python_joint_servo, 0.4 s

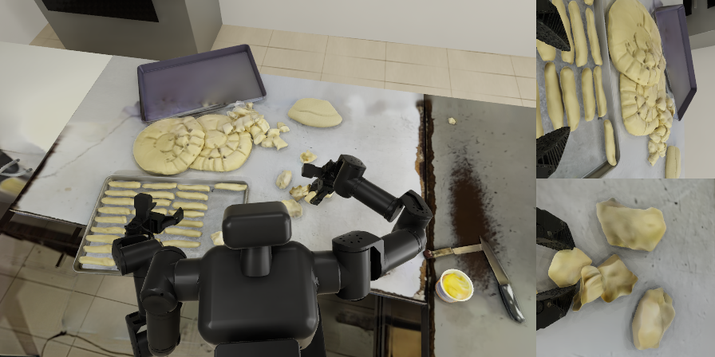R joints -46 -55 62 -101 -10 42 56, 446 -227 15, 6 34 -94, 99 -17 0, 43. L joints 22 13 30 -154 -6 73 -50, 374 337 169, 78 -21 -60, -27 -96 -1, 95. Camera -200 -35 1274, 51 -1 -86, -6 -100 -3
right.servo_j([-0.807, -0.958, 1.085, -1.760, -0.179, 0.728, 0.979])
right.gripper.move(0.043)
left.servo_j([0.385, 0.224, 0.530, -2.684, -0.106, 1.266, -0.865])
left.gripper.move(0.095)

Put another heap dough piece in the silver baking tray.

right.servo_j([-0.807, -0.958, 1.084, -1.760, -0.179, 0.728, 0.979])
right.gripper.move(0.036)
